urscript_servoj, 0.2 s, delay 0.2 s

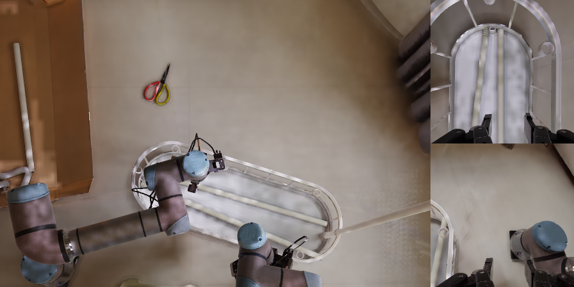R joints 101 -109 93 -52 -109 -76, 228 -329 418, -28 -37 -88, -96 4 28, 43. L joints 36 -74 78 -95 -87 33, 477 6 293, 4 1 -100, 100 5 4, 44. Camera 205 -130 2153, 21 6 -98, 34 -94 1
servoj([1.7586, -1.9000, 1.6145, -0.9101, -1.9012, -1.3193]) # right
rq_move(129) # right
servoj([0.6240, -1.2867, 1.3540, -1.6528, -1.5218, 0.5831]) # left
rq_move(128) # left

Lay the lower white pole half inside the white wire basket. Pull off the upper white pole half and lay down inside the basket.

halt
